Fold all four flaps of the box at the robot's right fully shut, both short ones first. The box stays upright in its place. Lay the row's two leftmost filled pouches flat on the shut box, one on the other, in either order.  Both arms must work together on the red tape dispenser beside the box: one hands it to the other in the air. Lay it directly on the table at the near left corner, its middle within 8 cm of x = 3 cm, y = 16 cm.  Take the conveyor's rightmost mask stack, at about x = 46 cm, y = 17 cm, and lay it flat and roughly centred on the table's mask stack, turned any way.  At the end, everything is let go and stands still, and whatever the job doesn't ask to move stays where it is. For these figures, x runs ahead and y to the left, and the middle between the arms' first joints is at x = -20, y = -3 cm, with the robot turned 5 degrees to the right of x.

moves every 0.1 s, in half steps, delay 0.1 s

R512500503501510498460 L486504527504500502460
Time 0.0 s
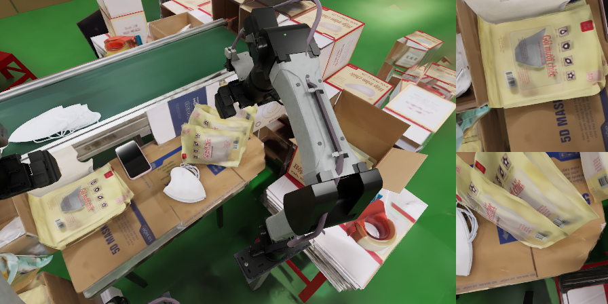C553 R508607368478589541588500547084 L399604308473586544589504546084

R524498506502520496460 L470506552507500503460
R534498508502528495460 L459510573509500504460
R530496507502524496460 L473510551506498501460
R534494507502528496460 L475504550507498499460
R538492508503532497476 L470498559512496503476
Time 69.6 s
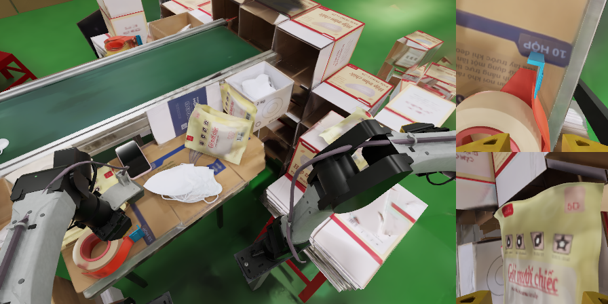C553 R612621353498555583527581447044 L433650306511598514581499442026

R499510493
R497506497
hold
hold
hold
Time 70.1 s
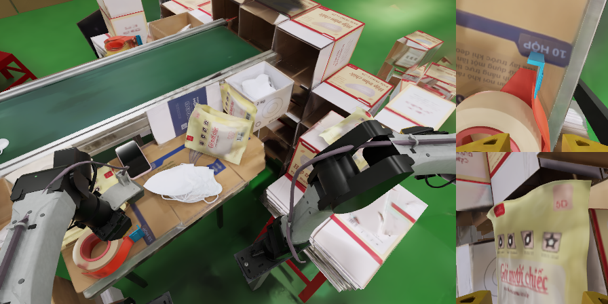C553 R612623352498556583525581446044 L433650306511598514581499442026

hold
hold
hold
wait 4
R468470503506490487500
R433442507509482475500
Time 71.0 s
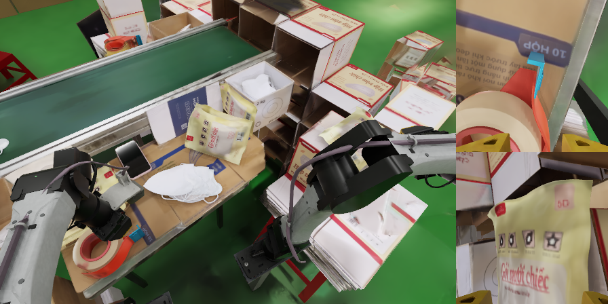C553 R611622352499556583527580447044 L433650306511598514581499442026

R413430514512474468500
R409432518514472469500
R417452524513470475500
R416470526511470481500
R413476527513470482500
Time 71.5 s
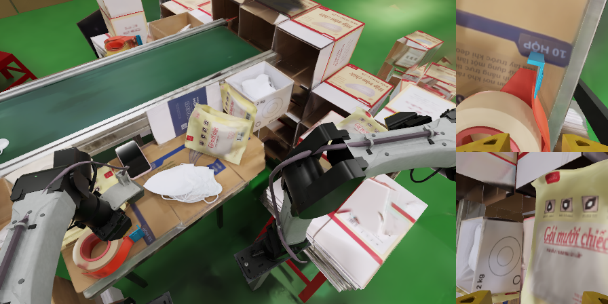C553 R596610353499552586551574456044 L433650306511598514581499442026

R416476526512470483500
R414478525512468483500
R412486526510466483500
R417492524508470486500
R415496524510468487500
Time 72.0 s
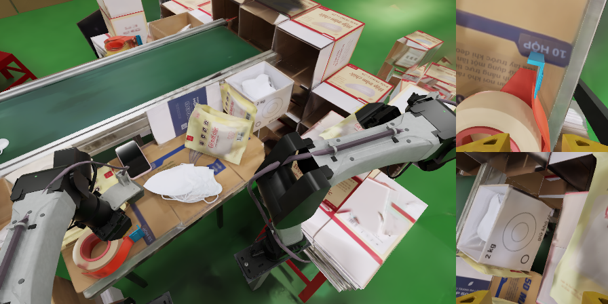C553 R579606358490549587569566471044 L433650306511598514581499442026

R415502524510466487500
R427504522509468489500
R425510521508468486500
R420514522509466484500
R431514517508470488500
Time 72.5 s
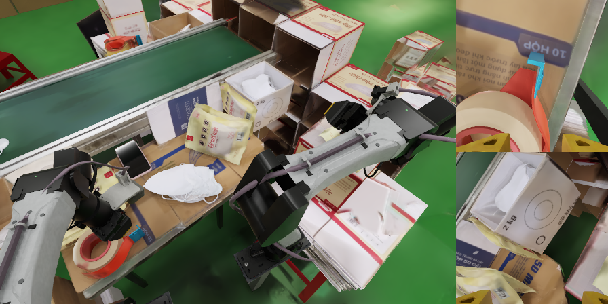C553 R562608361478547586581558490044 L433650306511598514581499442026

R432522516508468488500
R429530517506466487500
R437528514504470491500
R438532512505470489500
R437542514506468487500
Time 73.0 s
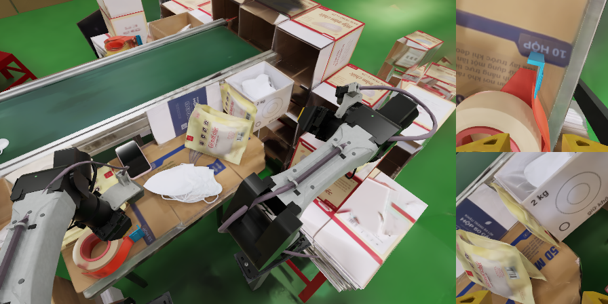C553 R549612364465545582587548510044 L433650306511598514581499442026

R445540511502472490500
R445544511500472489500
R442550512502468486500
R450548509500472489500
R452554509502474486500
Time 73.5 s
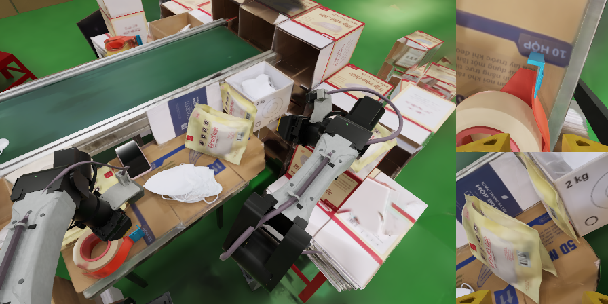C553 R536621366452545575587539531044 L433650306511598514581499442026

R447558511505470483500
R451554507501474487500
R454560506502474486500
R452564509505472483500
R456560506502476486500
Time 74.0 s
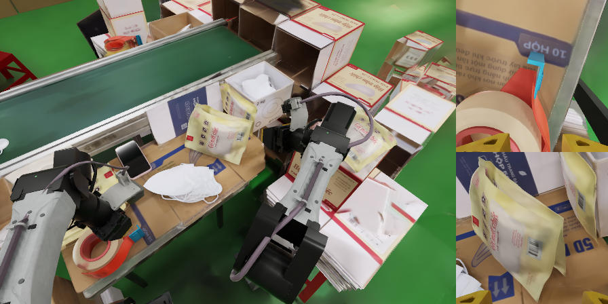C553 R526631368444546569583524551044 L433650306511598514581499442026

R458566505503476484500
R459572508504476480500
R463570505501478483500
R466576507501480483500
R470582513506478481500
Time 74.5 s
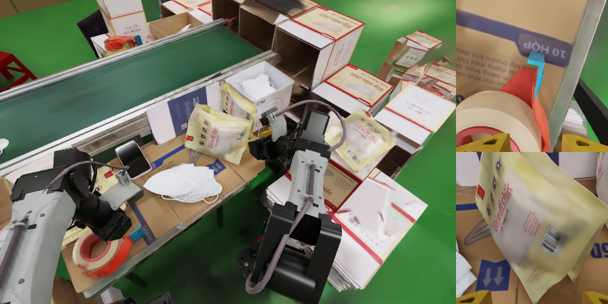C553 R518642370439548563575509565044 L433650306511598514581499442026

R473578508503482484500
R482580507496486489500
R486570511494488493500
R488568512493490497500
R489550504492492499500
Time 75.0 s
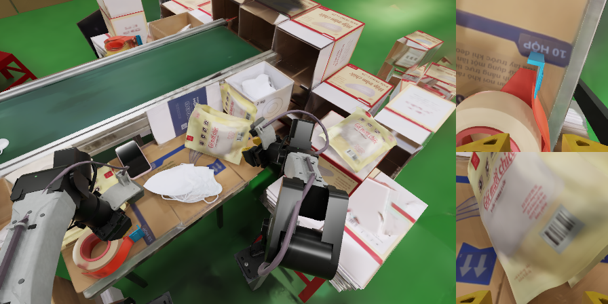C553 R515655373437550560569499573044 L433650306511598514581499442026

R490542502491494500500
R491536505494494499500
R491538505493494501500
R490538502490494502500
R489534500490494502500
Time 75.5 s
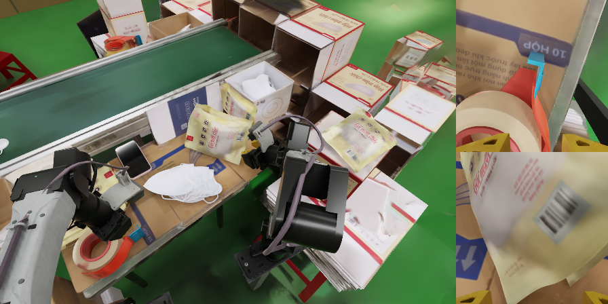C553 R515660375437551558567499574044 L433650306511598514581499442026

R487532499492494503500
R489530500494494504500
R487532499492494503500
R486526496491494505500
R487518494492494503500
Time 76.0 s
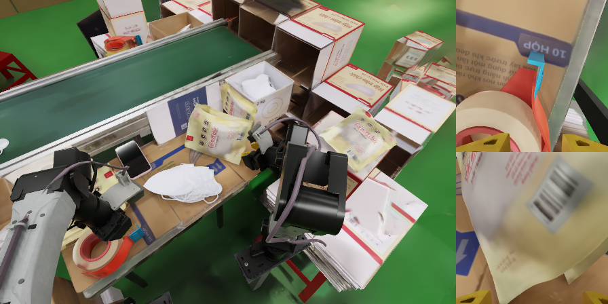C553 R515664376436552557566498575044 L433650306511598514581499442026

R488514492492496503500
R488512492494496504500
R488512492491496505500
R487512494491496505500
R491510496494498504500
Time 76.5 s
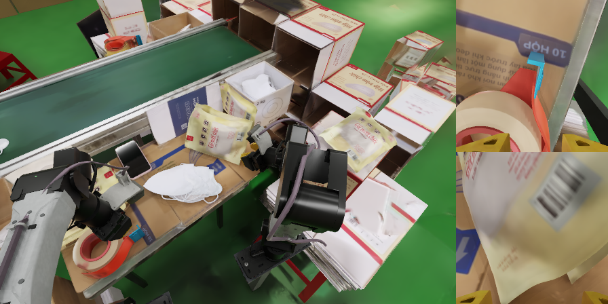C553 R514665375436552556565499576044 L433650306511598514581499442026

R495504498496498505500
hold
hold
hold
hold
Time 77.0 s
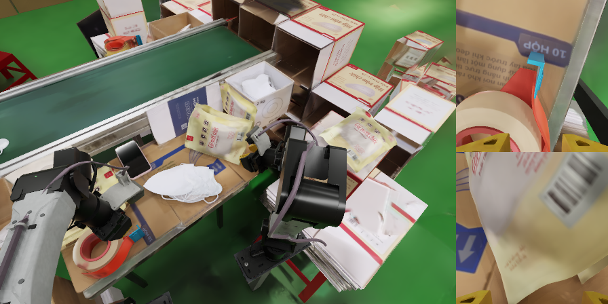C553 R513666375434552554564502576044 L433650306511598514581499442026

hold
hold
R492510514500496500500
R484522526499490502500
R478524530499490502500
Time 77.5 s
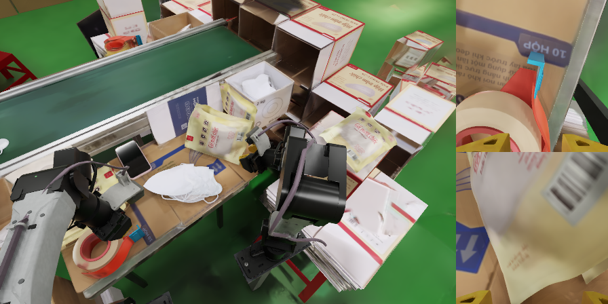C553 R511670375432553551562506578044 L433650306511598514581499442026

R477514531504492500500
R477504527509496500500
R479504523507498499500
R480506520
R480510515
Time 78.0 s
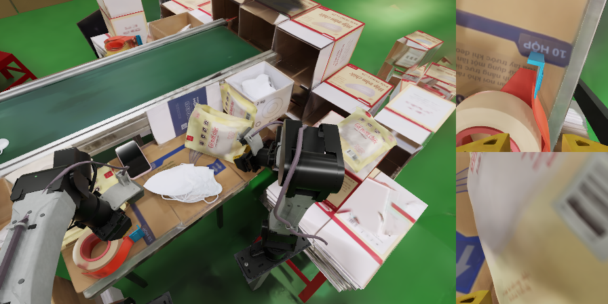C553 R506672379429550549558504581044 L433650306511598514581499442026

R490508513500504496500
R498506510500506496500
R505504509500506496495
R506504507500504496495
R506506507501504494494
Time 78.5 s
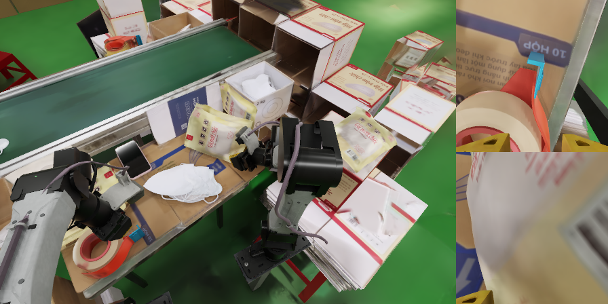C553 R504672379429551549559505581039 L433650306511598514581499442026

R506506507502504495494
R504504506502504496494
R503502503502502496494
R502502501501502498494
R502502501501500498494
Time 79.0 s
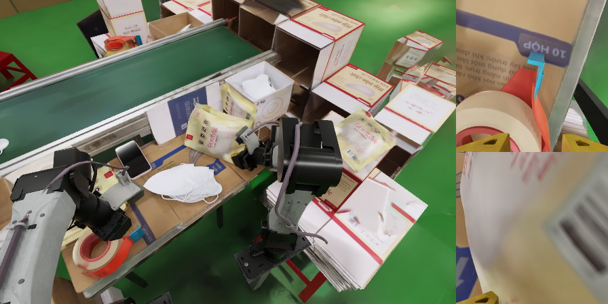C553 R505673380430552550560504580030 L433650306511598514581499442026

R500500500501500498494
R500500500500500500494
R500500500500500500494
R501500498500500500494
R501500498500500500494
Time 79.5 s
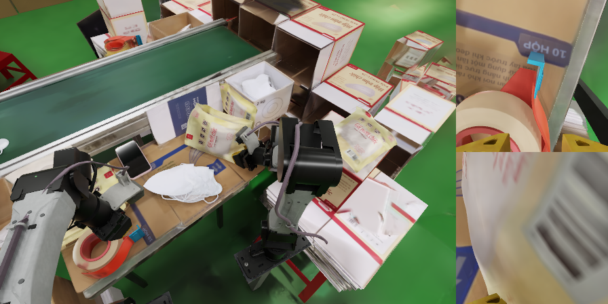C553 R505673380431552550560503580020 L433650306511598514581499442026

R501500498500500500494
R500500500500500500494
R500500500500500500494
R501500498500500500495
R501500498500500500507
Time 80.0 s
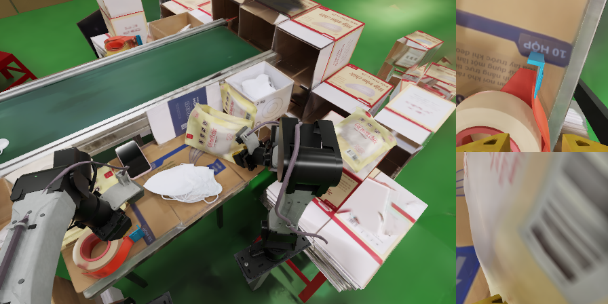C553 R505673380431552550560503580018 L433650306511598514581499442026

hold
hold
R500486491
R498472484
R497452477
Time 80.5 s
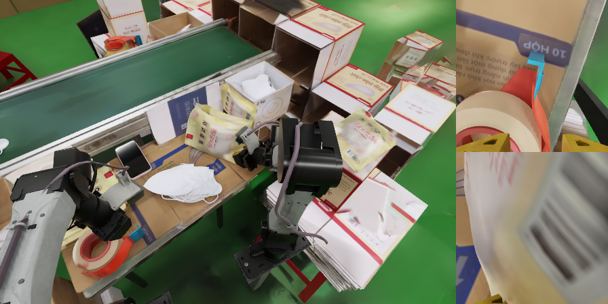C553 R505672378431553549561505579018 L433650306511598514581499442026

R495436478
R488420477508498501500
R483412475506498501500
R482404477507498503500
R482394486510500502500
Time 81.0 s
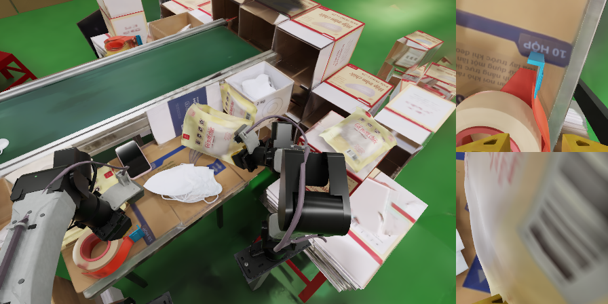C553 R503661370431555547560507580018 L433650306511598514581499442026

R489412504512500503500
R493438515512500503500
R497464516507500503500
R497472512
R497472512
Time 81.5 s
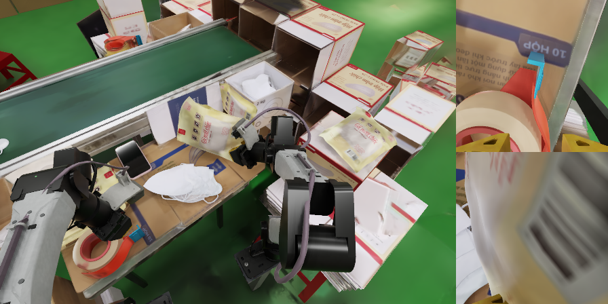C553 R502654369431554549560504580017 L433650306511598514581499442026

R497472512
R496476509
R498482505
R497490501
R496492500
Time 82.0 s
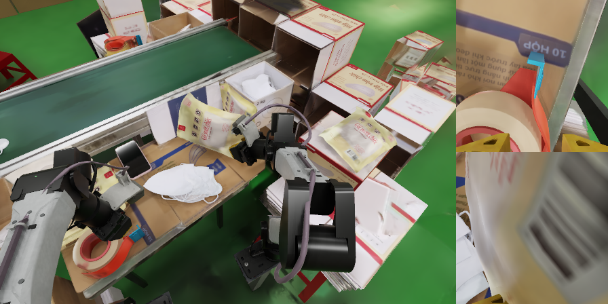C553 R502651371431553550561503579017 L433650306511598514581499442026

R496494498
R496494498
R498496499
hold
hold
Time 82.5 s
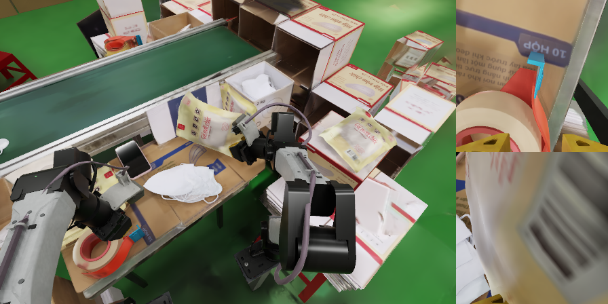C553 R502650371431552550560503580017 L433650306511598514581499442026

hold
hold
R505474504497510512500
R508448508496518524500
R513430515493528534500
R520426524491532540500
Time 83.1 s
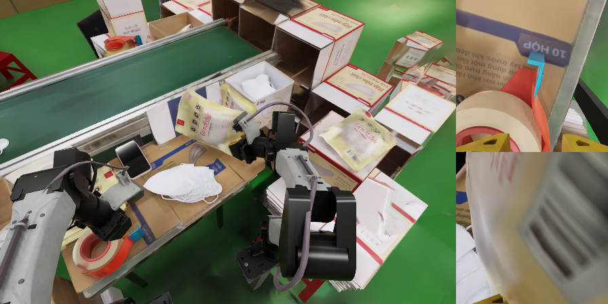C553 R502644371429545554564508577017 L433650306511598514581499442026

R531436529486536542500
R536444531483536543500
R543450532481538542500
R544454533479538541500
R552458532480538539500
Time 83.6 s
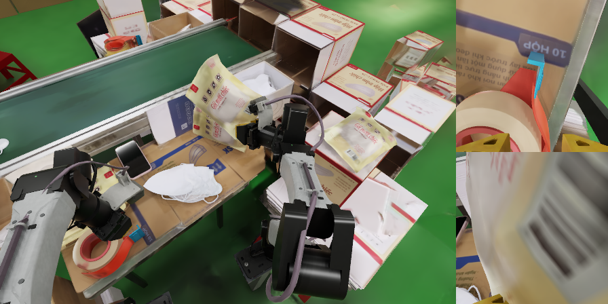C553 R508632378433532567574529560017 L433650306511598514581499442026

R558460532482540540500
R563466530483542538500
R565468527483542538500
R570472525483544538500
R575474524484546537500
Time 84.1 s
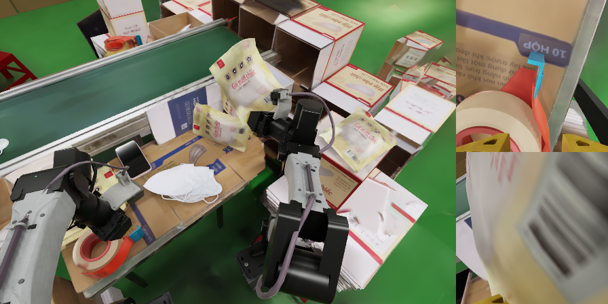C553 R520625382444523580575555537017 L433650306511598514581499442026

R579476520484546537500
R580478516486546536500
R582476512489548535500
R582478508489548535500
R582484502489548535500
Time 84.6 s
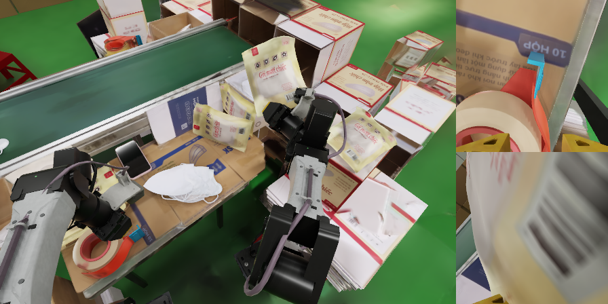C553 R531621383458520589568572516017 L433650306511598514581499442026

R584486498488548536500
R582490493488548536500
R582494488488548536500
R580494483491548535500
R581496481491548535500
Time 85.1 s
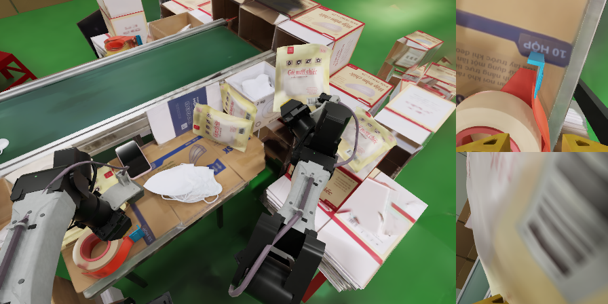C553 R543619381476519595551586496017 L433650306511598514581499442026

R579502476491548535500
R577506471490548537500
R574506467493548536500
R571506464495548535500
R568510460495548535500
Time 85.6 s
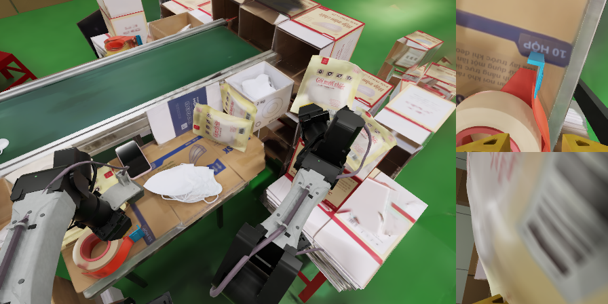C553 R554618374496521598527594481017 L433650306511598514581499442026

R568516456495550537500
R562526453495550537500
R561532451495550535500
R553544454495544531500
R548560460494540528500
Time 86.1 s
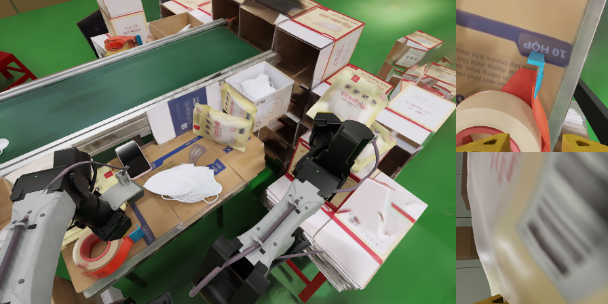C553 R563617365517522596500598478017 L433650306511598514581499442026

R538576473492530523500
R532584482492524518500
R525584487492518512500
R523578488493516506500
R522560490494514504500
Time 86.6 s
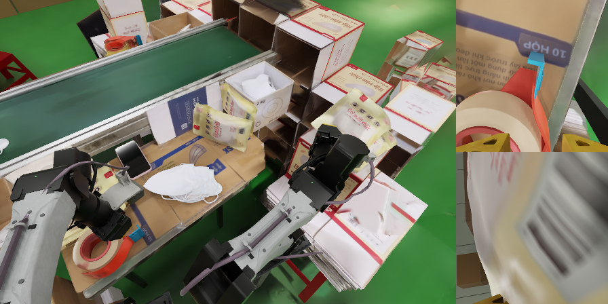C553 R564627362521524595490597478017 L433650306511598514581499442026

R522546490492512503500
R521526492493512501524
R520518494494512499524
R520518494494512499513
R520518494494512499500
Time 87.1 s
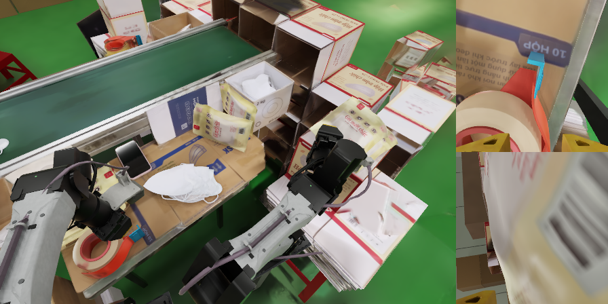C553 R565628362522524594489597477040 L433650306511598514581499442026

R518518493494510499500
R518518493494510499500
R514514482494510499500
R512510468494512499500
R506500461497508497500
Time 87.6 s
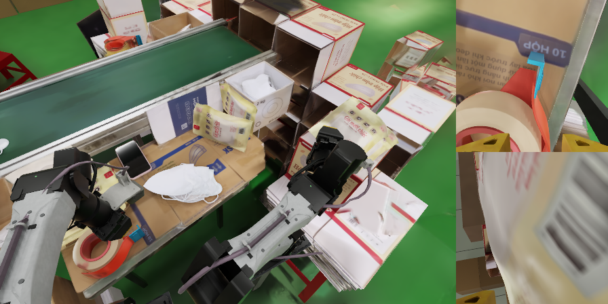C553 R566630359525528593486596475041 L433650306511598514581499442026

R499488462501504494500
R492464468501500494500
R489440471501496494500
R493418477502496490500
R493412482502494490500
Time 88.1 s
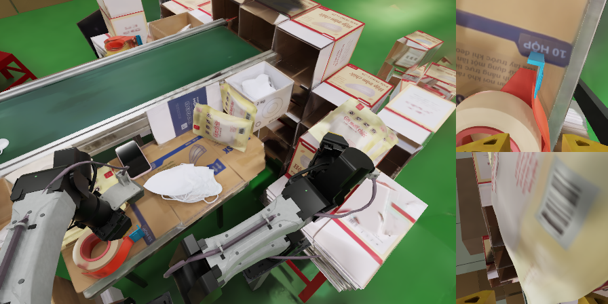C553 R565621351528528592485596476041 L433650306511598514581499442026

R493442490501494492500
R499476497500494496500
hold
R504506502
R505504502
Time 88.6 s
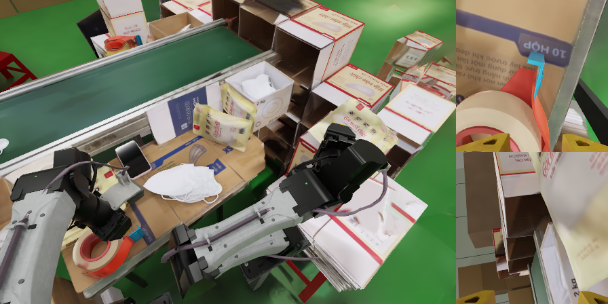C553 R564615351526526593488596477041 L433650306511598514581499442026

R506504501
R506504501
hold
hold
hold
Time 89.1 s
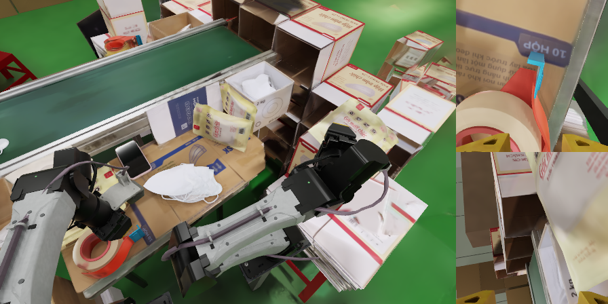C553 R564616351526527593488596475041 L433650306511598514581499442026

hold
hold
hold
hold
hold
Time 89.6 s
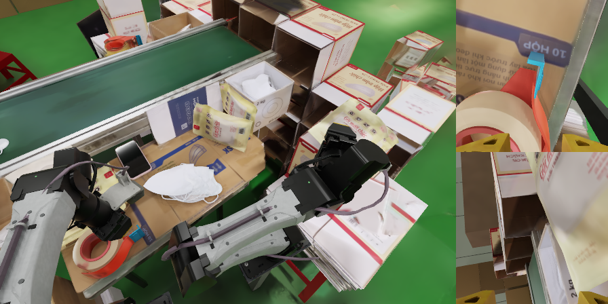C553 R564615351526527593488596475041 L433650306511598514581499442026

hold
hold
hold
hold
hold
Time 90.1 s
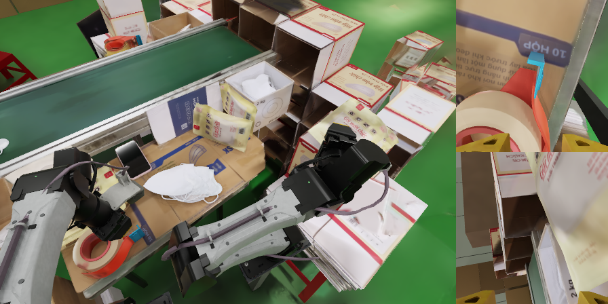C553 R564615351526527593488596475041 L433650306511598514581499442026

hold
hold
hold
hold
hold
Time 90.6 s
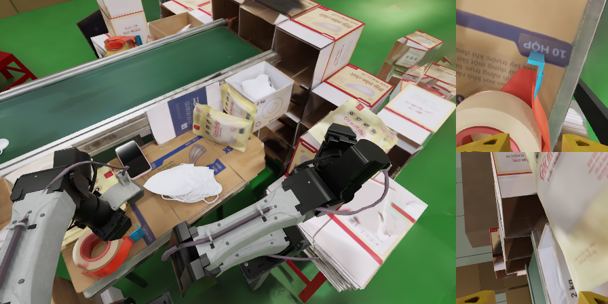C553 R564615351526527593488596475041 L433650306511598514581499442026

done
